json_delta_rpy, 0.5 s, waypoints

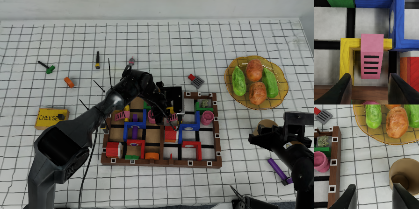R 205 -322 240, 67 -7 -74, -10 -99 0, 31. L 327 -67 101, -2 -42 -91, -100 5 -1, 32. Camera 0 -2 866, 42 -3 -91, -4 -100 2

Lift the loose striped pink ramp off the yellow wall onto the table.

{"right": {"grip": 0.31}, "left": {"position": {"x": -4.4, "y": -22.4, "z": -47.0}, "rotation": {"roll": 0.1, "pitch": 0.6, "yaw": -1.1}, "grip": 0.30}}
